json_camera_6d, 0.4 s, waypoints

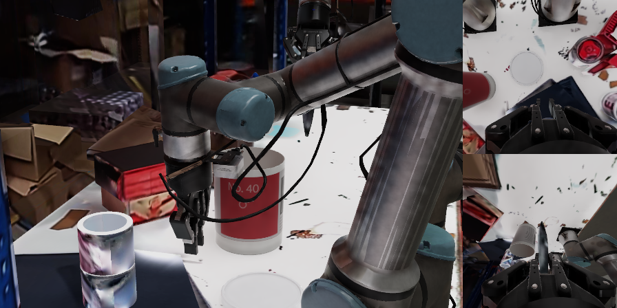R 178 -182 1565, -10 93 -36, 99 5 -14, 25. L -64 152 1181, 3 91 42, -29 41 -86, 24. Camera 670, 0 -94 -33
{"right": {"position": [0.178, -0.182, 1.565], "rotation": [0.109, 0.366, 0.924, 0.989, 0.050, -0.136], "gripper": 0.025}, "left": {"position": [-0.064, 0.152, 1.181], "rotation": [0.955, 0.094, -0.280, -0.293, 0.414, -0.862], "gripper": 0.024}}

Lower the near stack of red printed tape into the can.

{"right": {"position": [0.178, -0.182, 1.565], "rotation": [0.109, 0.366, 0.924, 0.989, 0.050, -0.136], "gripper": 0.000}, "left": {"position": [-0.216, 0.075, 1.189], "rotation": [0.956, 0.094, -0.279, -0.295, 0.317, -0.901], "gripper": 0.024}}
